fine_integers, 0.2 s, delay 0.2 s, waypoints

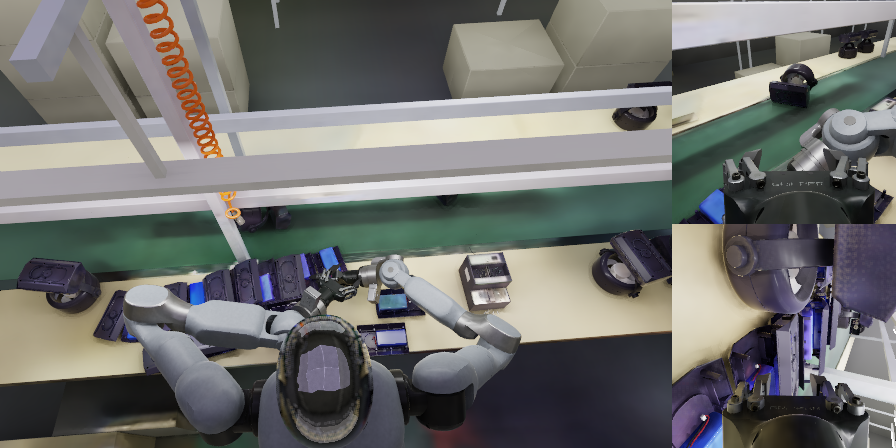R 451 36 91, 18 90 -40, -2 41 91, 47. L 394 -81 268, 69 -60 -41, -66 -76 0, 75. Camera -105 -18 1390, 51 -2 -86, -7 -100 -2
45075,3649,9060,1210,24985,16113,4739,39405,-8097,26835,22066,-8216,14332,7507

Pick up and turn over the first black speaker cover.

45543,4515,8362,1216,24978,16119,4846,39405,-8097,26834,22069,-8188,14343,7626
